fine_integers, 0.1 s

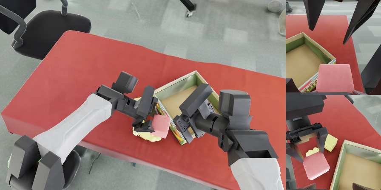R 414 -70 213, 42 65 -63, 88 -47 11, 74. L 402 25 136, 1 -89 -45, -100 -2 0, 49. Camera 151 2 770, 49 14 -86, 28 -96 0
41412,-7005,21304,-21554,-13720,-11063,7400,40222,2513,13607,15618,-15307,9556,4911

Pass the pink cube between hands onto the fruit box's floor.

40346,-5386,22097,-19204,-16409,-10269,7400,40131,2224,14269,15351,-15297,9662,716
